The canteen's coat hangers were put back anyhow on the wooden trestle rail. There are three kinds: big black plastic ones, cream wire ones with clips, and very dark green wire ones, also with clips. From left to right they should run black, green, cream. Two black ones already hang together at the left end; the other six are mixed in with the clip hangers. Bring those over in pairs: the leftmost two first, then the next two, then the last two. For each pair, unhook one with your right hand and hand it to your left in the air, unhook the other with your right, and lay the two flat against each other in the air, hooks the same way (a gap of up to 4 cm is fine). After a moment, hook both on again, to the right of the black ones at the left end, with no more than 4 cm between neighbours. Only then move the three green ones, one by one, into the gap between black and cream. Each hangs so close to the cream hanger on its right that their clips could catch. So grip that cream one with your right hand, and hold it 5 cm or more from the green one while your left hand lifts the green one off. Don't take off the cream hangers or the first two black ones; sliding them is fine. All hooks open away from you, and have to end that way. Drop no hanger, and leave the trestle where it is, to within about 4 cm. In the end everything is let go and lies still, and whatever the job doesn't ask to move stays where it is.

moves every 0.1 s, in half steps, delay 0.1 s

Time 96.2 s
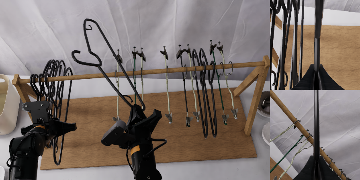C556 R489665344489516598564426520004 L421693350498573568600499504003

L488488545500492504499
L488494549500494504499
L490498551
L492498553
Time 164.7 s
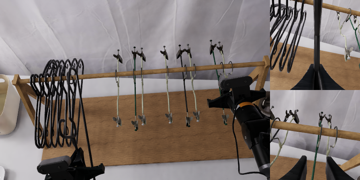C556 R563681371493542591599494510025 L445684317497535594598483509003

R544516526503508514500 L472562474488504521498
R524506518503504508500 L477560488484502521498
R511502513 L483548507482500520498
R507502511 L492542519477500516498
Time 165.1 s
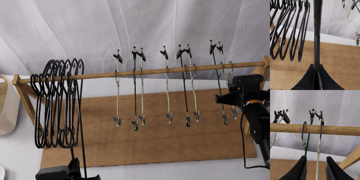C556 R568682373493541591600500507025 L442691314496539592599491508003

R507502509 L499532530477500514498
R509504509 L503520536477500510498
R507502507 L504510544478500506498
R504500506 L504504550478500506498
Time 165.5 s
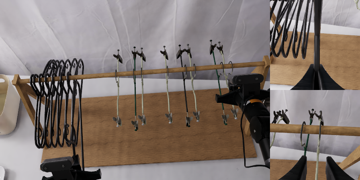C556 R568683373494541591600501507025 L441695319492548587600499509003

R502498504 L505502558476502504498
L503498564476502502498
L502498570476504500498
L502498574476506498498
